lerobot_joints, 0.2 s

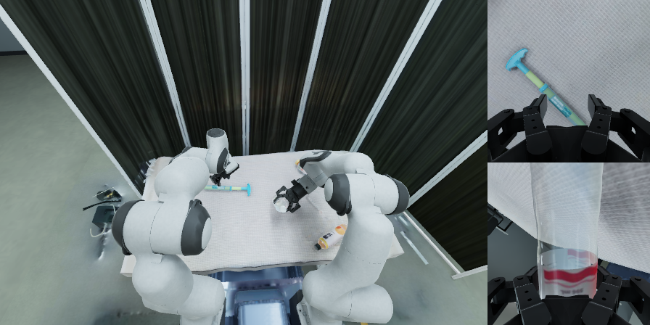R joints -11 28 6 -120 45 96 -54, 424 -109 116, -46 78 -42, -58 -62 -53, 55. L joints -5 1 -3 -129 1 130 81, 518 177 217, 0 1 -100, -71 70 0, 53. Camera -109 43 1116, 64 3 -77, 2 -100 -2
{"right_j1.pos": -11.5, "right_j2.pos": 28.2, "right_j3.pos": 6.3, "right_j4.pos": -120.4, "right_j5.pos": 45.3, "right_j6.pos": 96.3, "right_j7.pos": -53.9, "right_grip.pos": 64, "left_j1.pos": -5.0, "left_j2.pos": 0.8, "left_j3.pos": -3.1, "left_j4.pos": -129.0, "left_j5.pos": 0.6, "left_j6.pos": 129.8, "left_j7.pos": 81.0, "left_grip.pos": 62}

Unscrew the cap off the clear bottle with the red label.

{"right_j1.pos": -11.4, "right_j2.pos": 27.6, "right_j3.pos": 7.8, "right_j4.pos": -124.1, "right_j5.pos": 52.6, "right_j6.pos": 96.5, "right_j7.pos": -49.8, "right_grip.pos": 17, "left_j1.pos": -5.6, "left_j2.pos": -3.5, "left_j3.pos": -3.5, "left_j4.pos": -130.8, "left_j5.pos": -0.4, "left_j6.pos": 127.1, "left_j7.pos": 88.1, "left_grip.pos": 62}
